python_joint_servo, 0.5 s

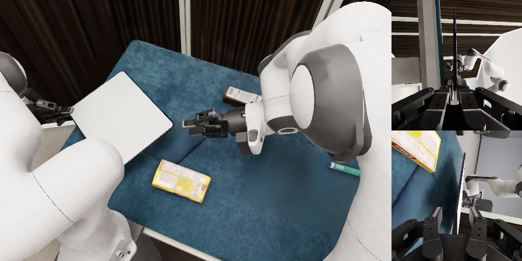R joints 27 26 -2 -135 90 109 60, 339 135 102, -29 90 -32, -18 27 95, 43. L joints 63 79 9 -74 -52 52 29, 305 545 9, 29 -93 23, -7 22 97, 6. Camera -74 -31 874, 46 17 -87, 35 -94 0
right.servo_j([0.464, 0.451, -0.034, -2.362, 1.578, 1.897, 1.049])
right.gripper.move(0.043)
left.servo_j([1.102, 1.373, 0.153, -1.298, -0.907, 0.904, 0.508])
left.gripper.move(0.006)

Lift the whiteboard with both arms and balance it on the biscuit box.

right.servo_j([0.413, 0.539, -0.033, -2.303, 1.582, 1.787, 1.094])
left.gripper.move(0.000)
